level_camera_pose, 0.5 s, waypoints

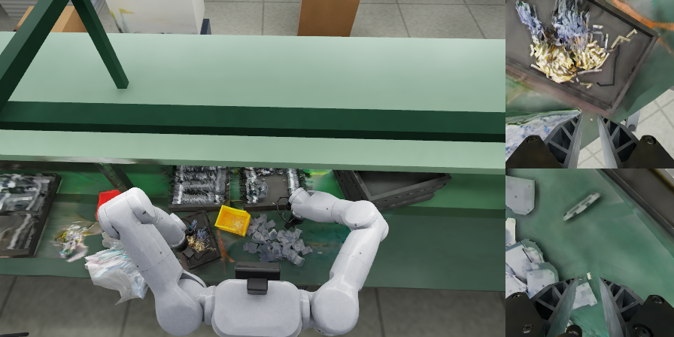R 184 1356 511, -1 100 0, 75 0 67, 20. L -305 1277 363, -1 100 0, 75 0 -66, 15. Camera 1382, -1 86 52, 100 1 0
R546839378499600500575500567020 L424819341499600500575500434015

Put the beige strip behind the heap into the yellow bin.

R546843378499600500576500565019 L424819341499600500575500434016
